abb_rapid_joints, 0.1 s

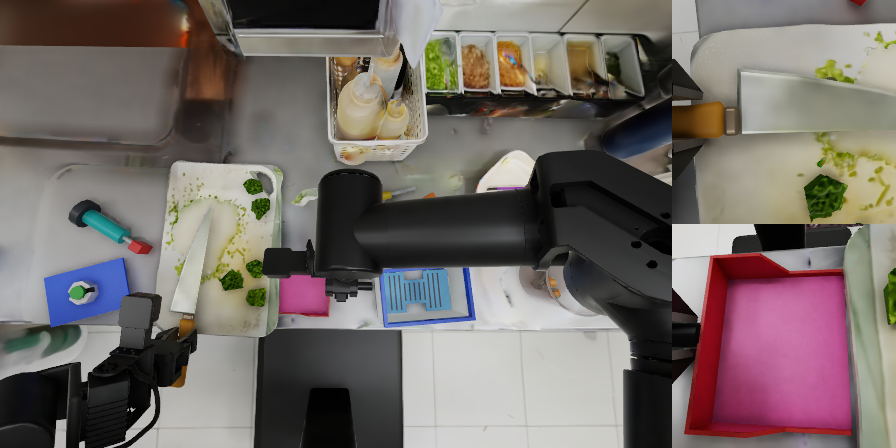R joints -84 -13 112 -100 -87 70 7, 263 -25 33, -26 -2 -97, 97 -3 -26, 18. L joints -17 94 -74 -145 101 16 52, 163 283 41, 21 -2 -98, -11 -99 0, 29. Camera 293 -6 707, 14 -1 -99, 0 -100 1
T_ROB_R: MoveAbsJ [-84.1,-13.0,111.9,-100.5,-86.6,70.0,7.1], vmax, fine, tool0;
T_ROB_R: g_MoveTo 18.3;
T_ROB_L: MoveAbsJ [-16.6,94.0,-74.2,-145.4,101.2,15.6,51.6], vmax, fine, tool0;
T_ROB_L: g_MoveTo 28.6;

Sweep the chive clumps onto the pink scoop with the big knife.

T_ROB_R: g_MoveTo 0.0;
T_ROB_L: MoveAbsJ [-15.4,94.8,-75.6,-146.6,98.6,14.6,51.4], vmax, fine, tool0;
T_ROB_L: g_MoveTo 19.2;
